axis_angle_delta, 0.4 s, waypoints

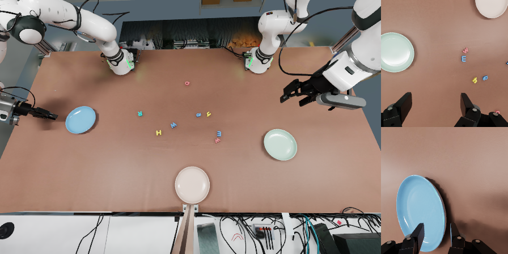R 447 -868 85, 4 62 -79, 0 -79 -62, 42. L 552 392 442, -1 -17 -98, -11 -98 17, 73. Camera 828 32 935, -34 -3 -94, 0 100 -3

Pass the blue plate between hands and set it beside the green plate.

right position: -0.2 -0.7 -1.7; rotation: -0.33 0.52 0.79 4.1; gripper: 4.2
left position: 0.0 0.0 0.0; rotation: 0.87 -0.13 0.49 0.3; gripper: 7.4
